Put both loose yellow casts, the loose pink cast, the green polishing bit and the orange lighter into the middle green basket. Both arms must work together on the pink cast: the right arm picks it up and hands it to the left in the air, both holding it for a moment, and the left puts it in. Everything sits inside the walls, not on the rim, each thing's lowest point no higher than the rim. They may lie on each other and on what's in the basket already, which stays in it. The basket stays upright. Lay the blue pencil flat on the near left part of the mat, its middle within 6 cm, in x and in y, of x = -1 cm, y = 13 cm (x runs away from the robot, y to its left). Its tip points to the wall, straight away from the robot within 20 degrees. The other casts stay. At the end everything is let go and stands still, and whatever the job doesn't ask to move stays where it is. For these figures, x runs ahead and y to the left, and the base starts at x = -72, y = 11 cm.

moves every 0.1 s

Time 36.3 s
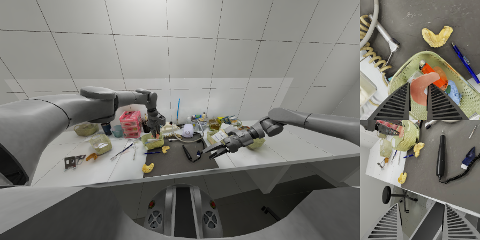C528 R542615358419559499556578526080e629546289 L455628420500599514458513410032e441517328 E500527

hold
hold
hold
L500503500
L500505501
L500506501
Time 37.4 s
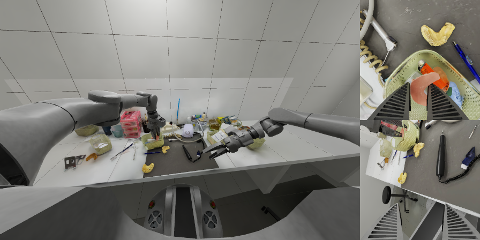C528 R542615358419559499556578526080e629546288 L454632420500599513459512410032e445520329 E500527

L502505501
L502502501501500500514
L502500501501500500512e507497501
L499498502500500500511e511498501
L503489509e507499501
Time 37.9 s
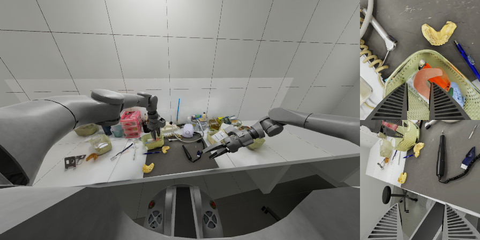C528 R542615358419559499556578526080e629546288 L454633421499599514459513410042e447520329 E500527

L502500500
L500503498
hold
L501497503
L502498501
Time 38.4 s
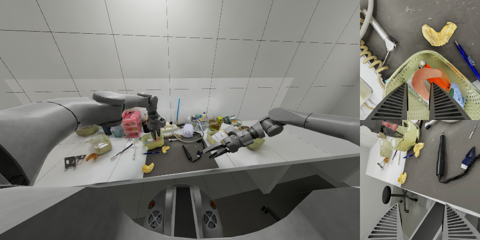C528 R542615358419559499556578526080e629546288 L455633421500599514458512410042e448521329 E500527

hold
hold
hold
hold
L499487498
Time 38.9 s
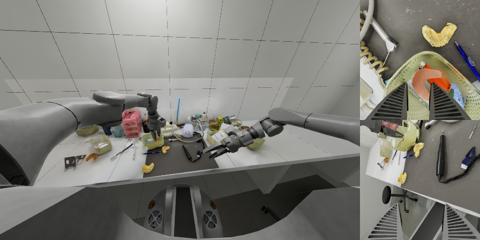C528 R542615358419559499556578526080e629546288 L455633420500599513458512410042e447519329 E500527

L499473496
L500450493
L504436488
L514445481499498499515
L524461475497498499515
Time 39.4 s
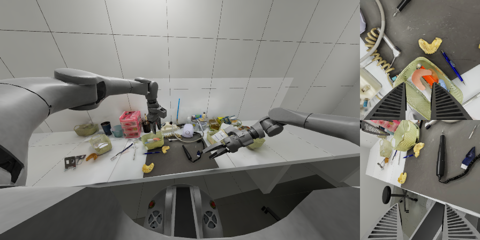C528 R542615358419559499556578526080e629546288 L460611413500599511459510409052e434505325 E500527

L536492470493497500535e515481499
L544516467491496500529e530493505
L537539476494498500524
L526557483496499500512
L513558487497499500506
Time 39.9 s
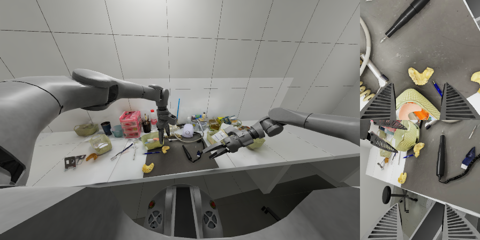C528 R542615358419559499556578526080e629546288 L476625401500600501462501407091e442507327 E500527

L506547492
L501526496e509509502
L499510498e507500501
L502498502
L501498501
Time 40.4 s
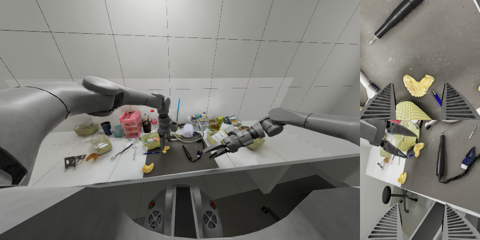C528 R542615358419559499556578526080e629546288 L476635400500600500463500407091e446512328 E500527

hold
hold
hold
hold
L500510501500502500500
L500520501500505500500
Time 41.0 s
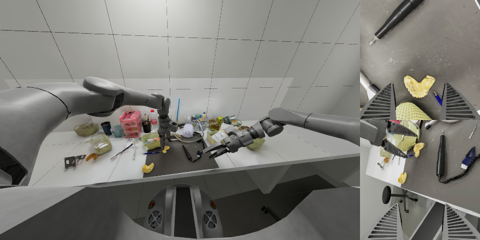C528 R542615358419559499556578526080e629546288 L477635400501600500462501407091e446512329 E500527

L499524499500504501500
L499522499
L500517499
L500513499
L499508500e510502500
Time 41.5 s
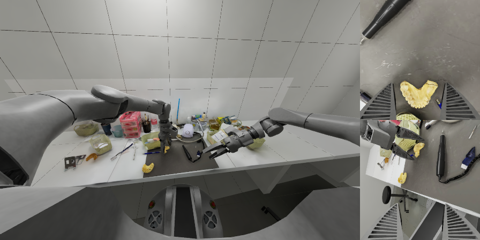C528 R542615358419559499556578526080e629546288 L476645399500600500459500409091e449518329 E500527

L499506500e510500500
L503499503501501500460
L502499502500500500460
L501500501500500500460
L501500499500500500460
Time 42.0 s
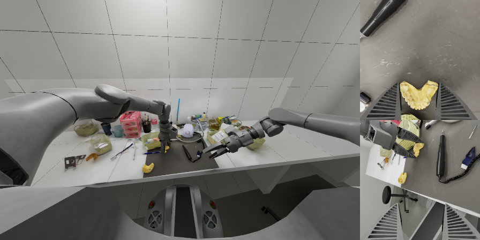C528 R542615358419559499556578526080e629546288 L476646400500600500459500409069e451518329 E500527

L501500499500500499460
L499500500500500500460
hold
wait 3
L500491499
L501482497
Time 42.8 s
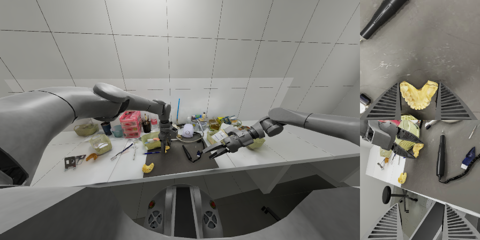C528 R542615358419559499556578526080e629546288 L477644399500600500459500409069e449515329 E500527

L500461492
L498444487
L490439493502501500490
L482442499503502500490
L468452510504503500490
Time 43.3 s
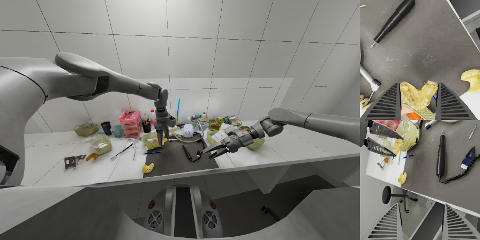C528 R542615358419559499556578526080e629546288 L472619395500600502456502410069e438498324 E500527

L457461520505505500490e481477488
L450466524505506500490e483482489
L452462528506506499490
L459478523505505500490
L467496517503504500490
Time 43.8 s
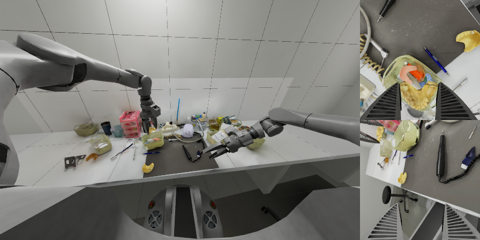C528 R542615358419559499556578526080e629546288 L450605406500600510448508415069e430492320 E500527

L479526514503504500490
L486550514503504501490e506525511
L493549507501503501490e509524511
L500536504
L501519502
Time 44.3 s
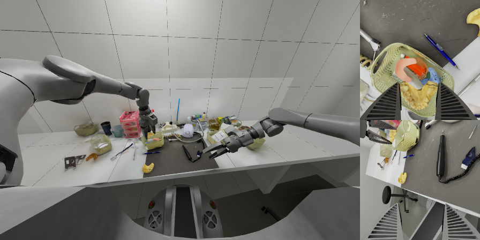C528 R542615358419558499556578526080e629546288 L445622411500599513444511418069e432501324 E500527

L500508499
hold
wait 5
L500503501
L500505501
L500506501
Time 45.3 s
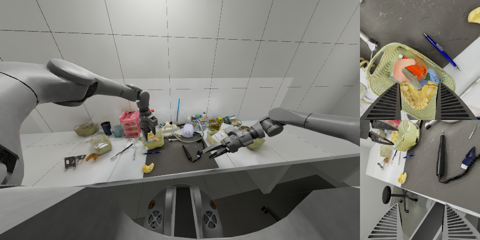C528 R542615358419558499556578526080e629546288 L445624411499599513444511418069e433503324 E500527

L500506501
L500507502
L501507502
L502507501
L502506501
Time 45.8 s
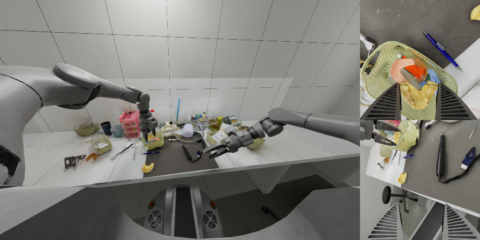C528 R542615358419558499556578526080e629546288 L444628411499599513444510418069e434506325 E500527

L501505501
L501505502
L502506502
L503505501
L503505501
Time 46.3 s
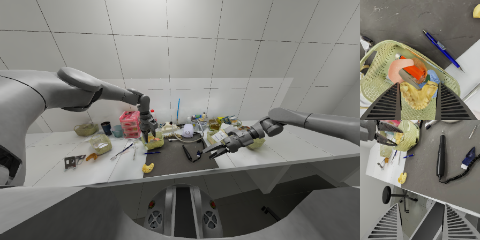C528 R542615358419558499556578526080e629546288 L444630412499599513444510418069e435508326 E500527

L502505502
L502505502
L503505502
L503505502
L503505501
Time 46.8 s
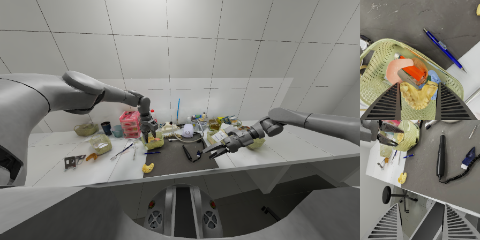C528 R542615358419558499556578526080e629546288 L444633412499599513444510418069e436510327 E500527

L503505501
L500500500
L500500500
hold
hold
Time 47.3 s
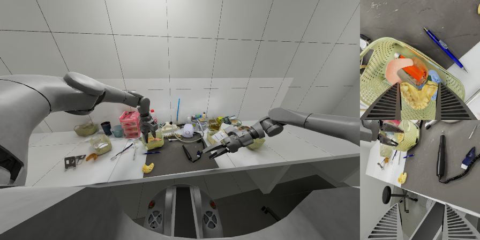C528 R542615358419558499556578526080e629546288 L444634413499599513444511418069e436511327 E500527

L501500500500500500514
L501500500500500500512
L501499500500500500511
hold
hold
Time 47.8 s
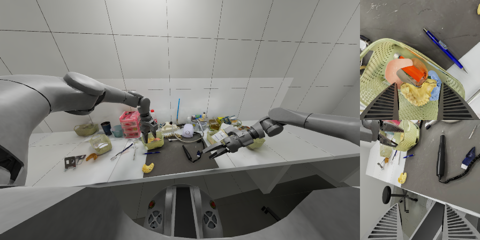C528 R542615358419558499556578526080e629546288 L444634412499599513444511418079e436509326 E500527

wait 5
L500487498
L500474496
L500454490499505501500
L501441482498509501500
L505446466498515501500
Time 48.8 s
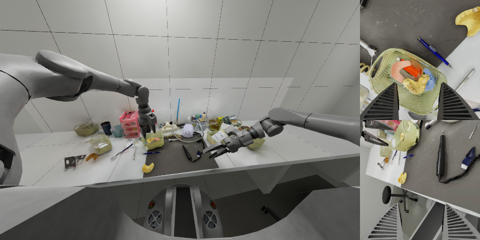C528 R542615358419558499556578526080e629546288 L445616406499599511436508424079e430497321 E500527

L506459451498518501500
L508479440497520501505
L509494436496522501505
L510512436496522500505
L511523438496522500500
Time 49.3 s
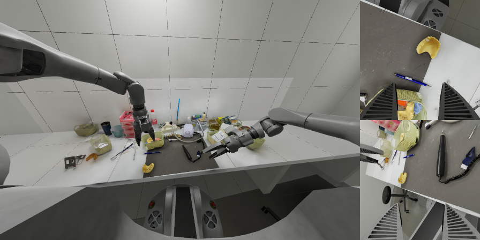C528 R542615358419558499556578526080e629546288 L449612375499600505412501452084e416485309 E500527

L509540449496520500500
L508553460496518499500
L504552473495512499500
L502544483496508500500
L500525493498504500500
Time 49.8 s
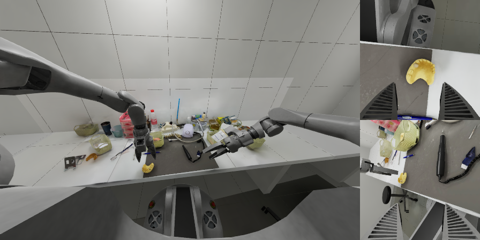C528 R542615358419558499556578526080e629546288 L452632363500600502403500474085e414491311 E500527

L500510494
L499503497
L499502498
L499502498
L499502498
L499502498
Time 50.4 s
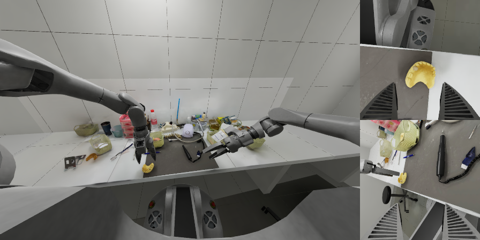C528 R542615358419558499556578526080e629546288 L452634361500600500403500475085e414493312 E500527

hold
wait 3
L499508500500503500500
L498517500500506500500
L499522499499504500500
L500522498
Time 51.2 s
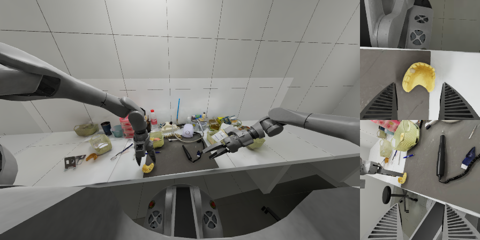C528 R542615358419558499556578526080e629546288 L451641361500600500402500480085e415496314 E500527

L501517499
L501511501
L501507502
L501504502
L501502502501499500460
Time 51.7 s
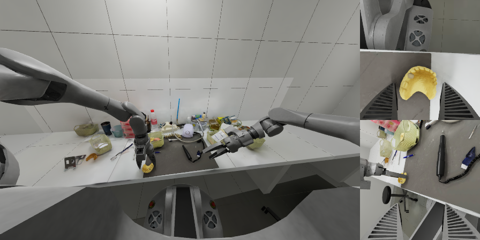C528 R542615358419558499556578526080e629546288 L451646361500600499402500480076e416499316 E500527

L501500503501499500460
L501500502500500500460
L501500501500500500460
L501500501500500500460
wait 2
L501487502501498500490
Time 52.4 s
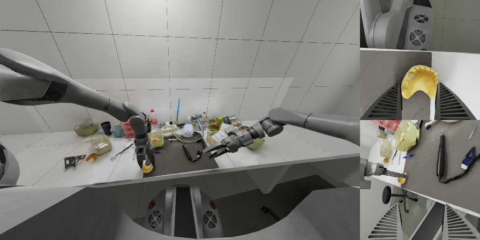C528 R542615358419558499556578526080e629546288 L451645361500600499402500480066e417498316 E500527

L501475503501497500490
L502459517502491500490
L502448529503485500490
L502451547505480499490
L501460557506478499490
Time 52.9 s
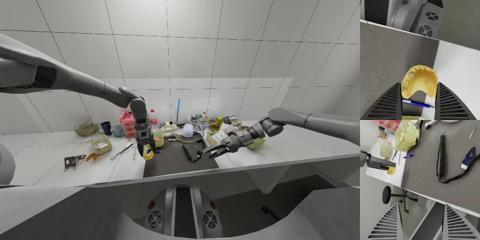C528 R542615358419558499556578526080e629546288 L452627370500600502408501461066e416491312 E500527

L501471562506476499490
L502478563505476499490
L502486563504477499490
L503490563504478498490
L502502556503482498490
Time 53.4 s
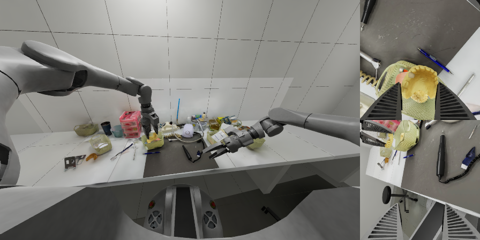C528 R542615358419558499556578526080e629546288 L451615407500599512435509425066e430496321 E500527

L502512549502486499490
L504518527501492499490
L506521509
L505511502
L505503501
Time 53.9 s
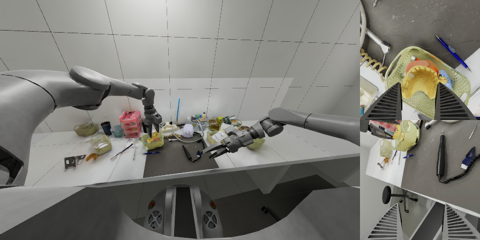C528 R542615358419558499556578526080e629546288 L451622417499599514443511418066e441507327 E500527

L504499501
L504499500
L504499500
L503499500
L503499501
L502499501
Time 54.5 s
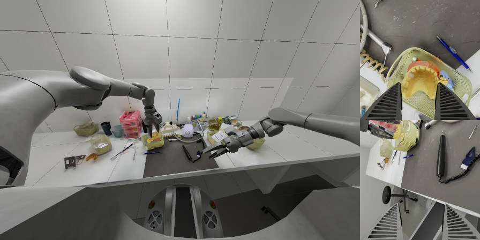C528 R542615358419558499556578526080e629546288 L452622417499599514443511419066e441507327 E500527

hold
hold
hold
L500503500
L500505500
L500506501
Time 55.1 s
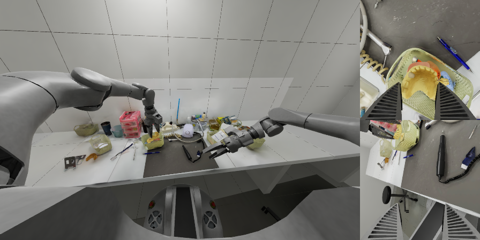C528 R542615358419558499556578526080e629546288 L452623417500599514443511419066e442508327 E500527

L500506501
L500506501
L500505501
L499506501
L499507502
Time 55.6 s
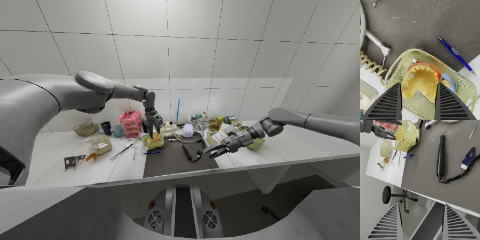C528 R542615358419558499556578526080e629546288 L452625417500599514443511418066e443510328 E500527

L499505502e508503501
L499505501
L500503502
L499503502
L498503501500500501514
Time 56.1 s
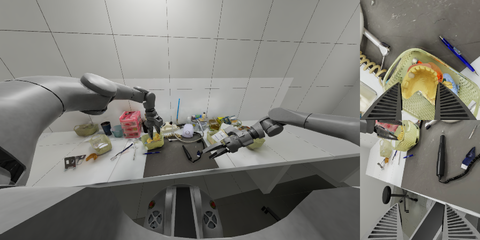C528 R542615358419558499556578526080e629546288 L452627418500599514443512419066e445512328 E500527

L499501500500500501512
L499500499500500501511
L497500500
L496500501
L497500501
